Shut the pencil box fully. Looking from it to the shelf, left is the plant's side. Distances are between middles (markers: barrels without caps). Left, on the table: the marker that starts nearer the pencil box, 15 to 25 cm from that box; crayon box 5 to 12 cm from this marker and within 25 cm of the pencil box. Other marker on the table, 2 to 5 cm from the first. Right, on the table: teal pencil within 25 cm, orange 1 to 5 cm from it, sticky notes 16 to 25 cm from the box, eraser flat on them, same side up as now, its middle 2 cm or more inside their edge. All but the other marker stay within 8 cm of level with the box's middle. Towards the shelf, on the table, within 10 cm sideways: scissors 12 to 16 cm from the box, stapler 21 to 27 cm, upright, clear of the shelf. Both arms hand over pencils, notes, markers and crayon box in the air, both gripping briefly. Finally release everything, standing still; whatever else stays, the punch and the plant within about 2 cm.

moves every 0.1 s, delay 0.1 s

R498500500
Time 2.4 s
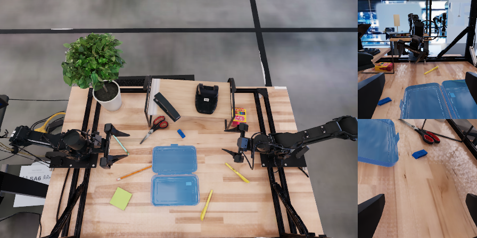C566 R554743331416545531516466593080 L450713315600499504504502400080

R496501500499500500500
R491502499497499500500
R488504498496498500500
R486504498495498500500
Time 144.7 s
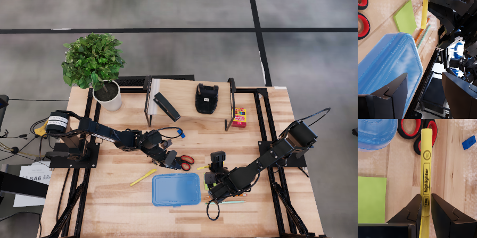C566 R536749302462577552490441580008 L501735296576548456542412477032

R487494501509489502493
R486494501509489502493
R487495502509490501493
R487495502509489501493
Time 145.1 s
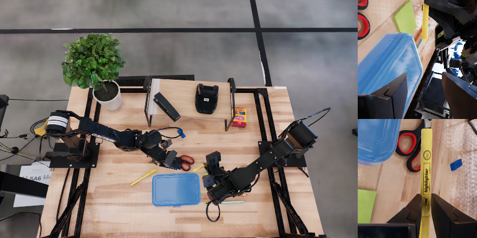C566 R530746302452569554480432570008 L501735296576548456542412477032

R486494502509489501493
R487495501508490501493
R487494501508490501493
R488495501508490501493
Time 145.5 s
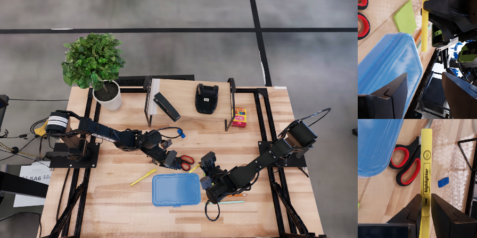C566 R525745302444563554471424558008 L501735296576548456542412477032

R489494501507491502493
R491495501505493501493
R492497501505494501493
R492496501505494501493
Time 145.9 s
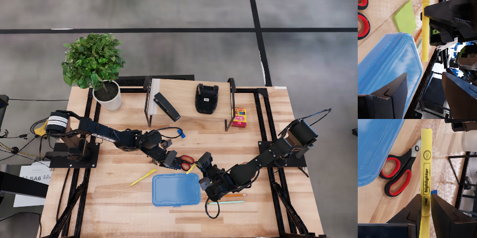C566 R521743302436557552466419547008 L501735296576548456542412477032

R493497501505494501493
R494497501505495500493
R494497501504495500493
R495498501503496501493
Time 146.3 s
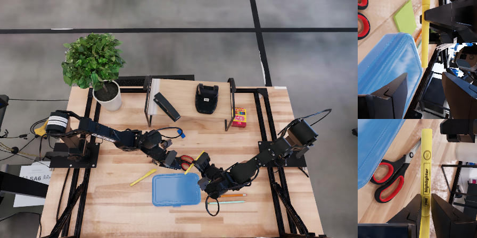C566 R518741303432553550463416539008 L501735296576548456542412477032

R495498501503496501493
R496498501503497500493
R496498500503497500493
R496498500502497500493
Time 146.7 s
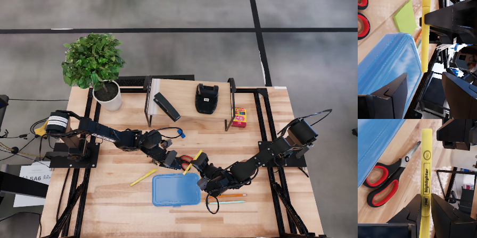C566 R516741303429550549462414533008 L501735296576548456542412477032

R496499500502497500493
R496499500502497500493
R497498500503497501493
R497499501503497501493
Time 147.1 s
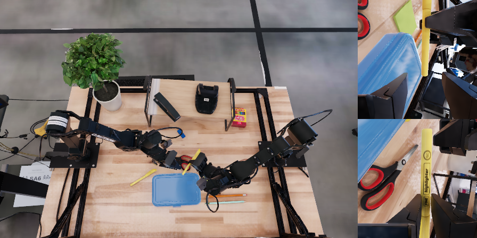C566 R514740303426548547461412529008 L501735296576548456542412477032

R496498500502497500493
R497499500502497500493
R497499500502497500493
R497499501502497500493
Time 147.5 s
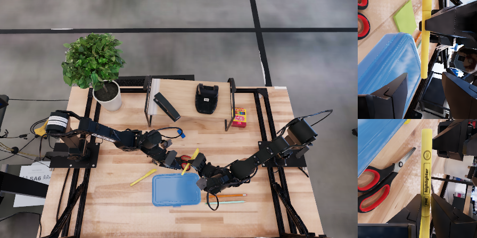C566 R513739303425547546461412525008 L501735296576548456542412477032

R497499501502498500493
hold
hold
hold
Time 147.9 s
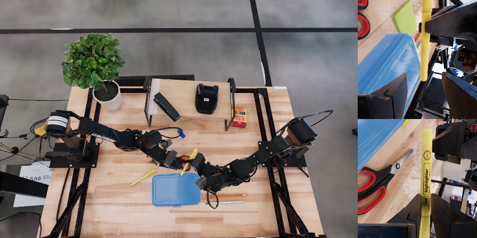C566 R512739303423546545460411522008 L501735296576548456542412477032

hold
L501501500
L502502499500501500500
L504502498500502499500
L505502498
L505502498500502499500
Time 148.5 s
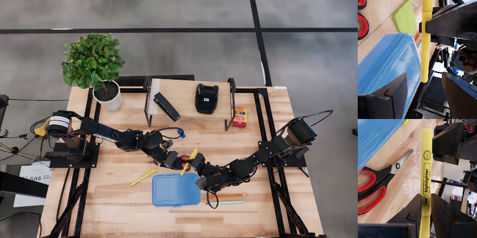C566 R512739303423546545460411522008 L502736296576547455541412476032

L504502498
L503502498
L503502498
L504502498
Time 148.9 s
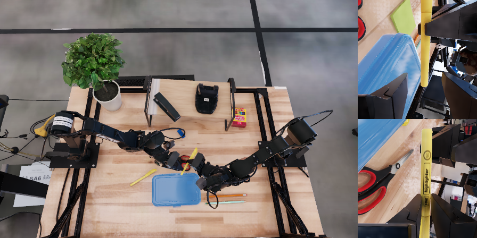C566 R512739303423546545460411522008 L504736295575547454540412475032

L504501498
L503501498
L502501498
L502501498
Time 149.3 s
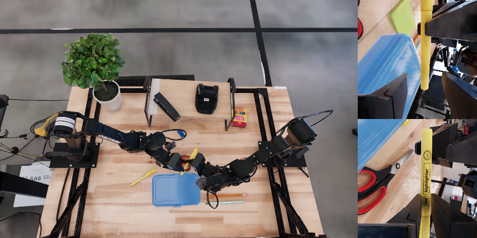C566 R512739303423546545460411522008 L505737294575547454540412475032

L503502498
L504501498
L504502498
L503501499
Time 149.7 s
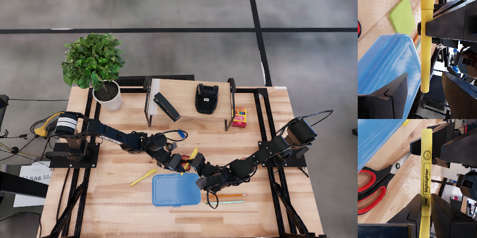C566 R512739303423546545460411522008 L506738294575547454540412475032

L502501499
L502502499
L502500499
hold
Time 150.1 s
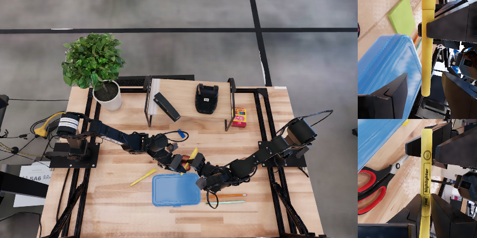C566 R512739303423546545460411522008 L507738293575547454540412475032

L500500500500500500468
L500500500500500500468
L500500501500500500480
L500499500500500500493
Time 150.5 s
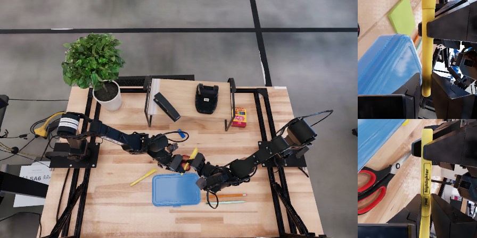C566 R512739303423546545460411522008 L507738293575547454540412475008

L500500500500500500493
L500500500500500500493
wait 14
R500499500500500500525
R500500500500500500525
R500499499500500500520
hold
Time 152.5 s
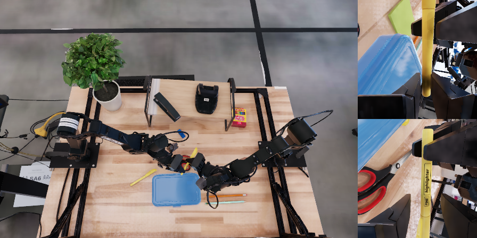C566 R512739303423546545460411522032 L507738293575547454540412475008

hold
hold
hold
R502499499
R503498499
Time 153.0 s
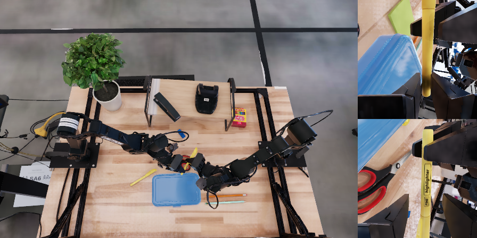C566 R512739303423546545460411522032 L507738293575547454540412475008

R507497497 L498500500
R509496495 L496500500
R511495495 L491501500501501501493
R512495496499501500500 L488501500502501502493
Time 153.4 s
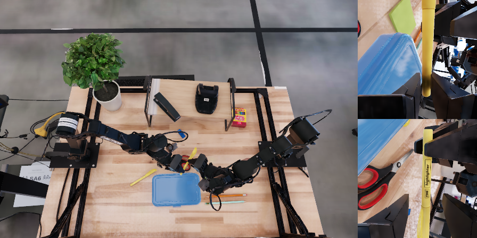C566 R515737301423546545460411522032 L506738293575547454540412475008

R512497502496504501500 L486502500503502504493
R512499506494506501500 L485503500504502505493
R511500508494507501500 L485504500505502505493
R512500509494507501500 L485504500505502505493
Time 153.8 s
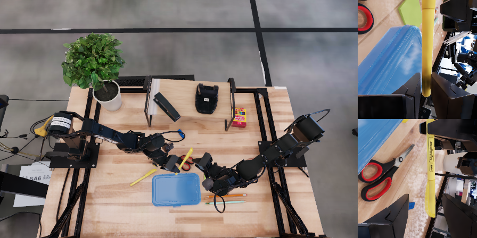C566 R519736302425547547463412530032 L501738293572553454544415470008

R512500509493508501500 L485504500505503506493
R512500510492508501500 L486503501505503506493
R511500509492508501500 L486503500506503505493
R511500509492508501500 L485504500506503505493
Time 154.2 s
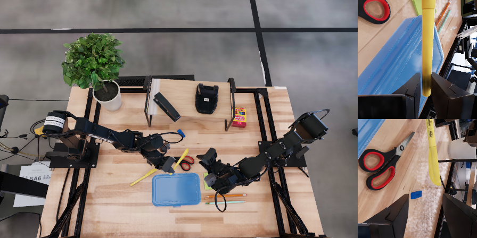C566 R524736306430551550468415542032 L495739293565561456549421463008

R512500510493508501500 L486504500505503505493
R512500510493508502500 L485505500505502506493
R512501510492508501500 L485505500505502506493
R511500509492508501500 L485504499505503505493
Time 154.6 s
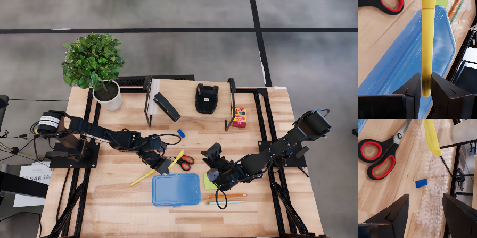C566 R529735310435555552476420555032 L488741293558570459553429454008

R511500509492508501500 L486504501505503505493
R512500510492508502500 L486505500506503505493
R512500509493508502500 L486504500506502505493
R512501509493508501500 L486504501505502505493
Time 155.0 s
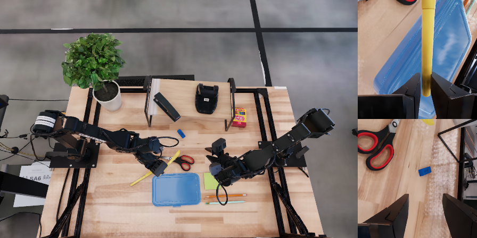C566 R533735314439559553483425565032 L483742293552576461556435448008

R511500509492508501500 L486504500505503506493
R512501509492508501500 L486505500505503506493
R512500510492509501500 L486505500505503505493
R512500510492509501500 L486505500505503505493
